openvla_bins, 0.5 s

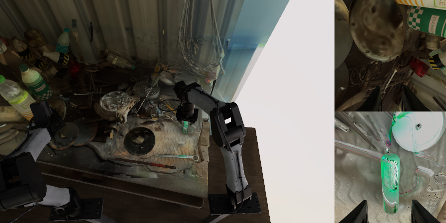R 95 55 1029, -1 58 82, 98 17 -11, 44. L -530 21 939, -38 -20 90, -46 -81 -37, 22. Camera 940, -1 -56 -83

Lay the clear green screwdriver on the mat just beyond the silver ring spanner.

128 128 129 128 128 128 114 128 128 128 128 128 128 57
